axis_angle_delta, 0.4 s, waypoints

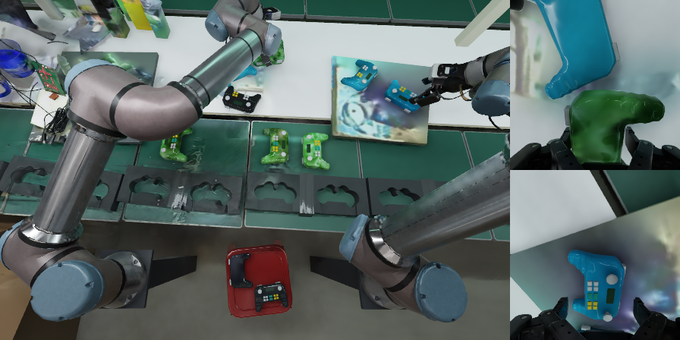R 616 -578 103, 37 24 -90, -78 61 -15, 88. L 814 -50 62, 4 -34 -94, 99 15 -1, 72. Camera 85 0 757, 33 0 -94, 0 -100 0

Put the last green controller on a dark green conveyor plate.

right position: -0.2 -0.3 3.0; rotation: -0.44 -0.90 -0.07 0.2
left position: 0.0 0.0 3.3; rotation: -0.55 -0.83 0.04 0.4; gripper: 3.1
